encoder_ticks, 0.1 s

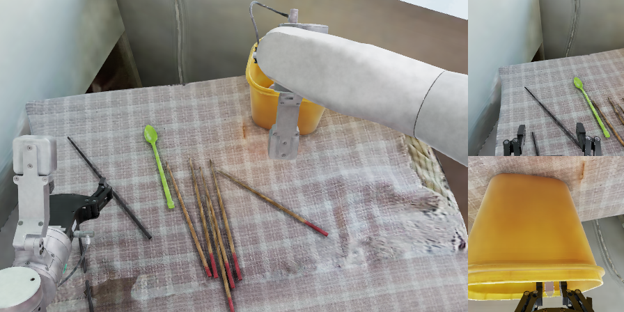R joints 87 13 -105 -58 -41 -16 52, 658 -97 147, 60 -7 -80, 17 98 4, 22. L joints 5 23 1 -125 -33 62 13, 468 241 146, 81 -9 -58, -13 -99 -3, 70. Camera 140 52 853, 44 -6 -90, -14 -99 0
3036,2201,859,1389,1582,1870,2641,22,2110,2309,2056,624,1677,2753,2201,70

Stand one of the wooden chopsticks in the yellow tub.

3040,2285,916,1293,1659,1923,2660,23,2110,2309,2056,624,1677,2753,2201,70
